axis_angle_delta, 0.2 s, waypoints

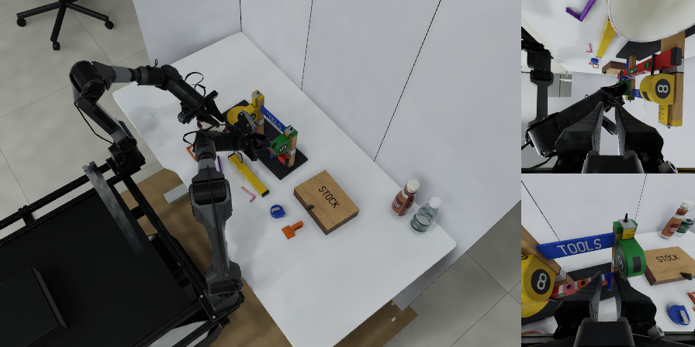R 348 -13 145, 86 -17 -47, -19 -98 0, 18. L 260 110 182, 30 -90 -33, 94 33 -4, 18. Camera -151 -672 1291, 31 42 -85, 81 -59 0

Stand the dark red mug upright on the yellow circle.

right position: -0.6 -0.3 0.6; rotation: -0.35 -0.08 -0.93 0.4; gripper: 1.7
left position: 0.0 0.0 0.0; rotation: 0.21 0.95 -0.23 0.1; gripper: 1.8
